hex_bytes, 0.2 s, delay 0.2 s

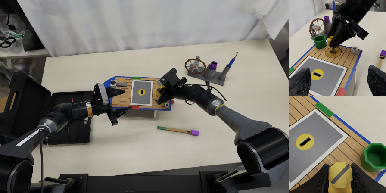R 70 701 387, -47 72 51, 74 1 67, 26. L -85 636 300, 85 34 39, 40 5 -92, 71. Camera 866, -1 90 45, 100 1 0

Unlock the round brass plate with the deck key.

7D07FF826800800800FFF800800800800800800469
